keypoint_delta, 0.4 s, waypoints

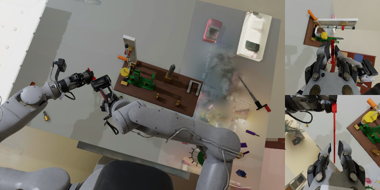R -147 795 150, -46 81 37, 83 24 51, 22. L -232 825 274, 83 25 49, 24 -97 9, 10. Camera 1031, 0 98 21, 100 0 0

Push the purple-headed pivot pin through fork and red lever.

R534468485496498503504499507 L500500500497510499502490501
